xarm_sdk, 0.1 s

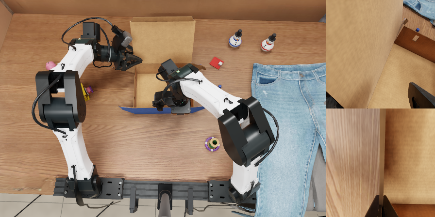R 295 -43 63, -2 0 -100, 100 4 -2, 2. L 475 119 125, 21 -87 -45, -88 -37 29, 56. Camera -8 6 910, 33 1 -94, 3 -100 0
right.set_servo_cartesian([294.8, -43.0, 62.8, -179.0, 0.0, 92.3])
right.set_gripper_position(23)
left.set_servo_cartesian([475.2, 118.8, 125.1, 147.5, -57.4, -39.3])
left.set_gripper_position(524)

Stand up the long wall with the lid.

right.set_servo_cartesian([292.3, -41.9, 52.8, -177.5, 0.4, 92.6])
right.set_gripper_position(0)
left.set_servo_cartesian([470.1, 110.6, 142.5, 144.3, -61.6, -39.4])
left.set_gripper_position(519)
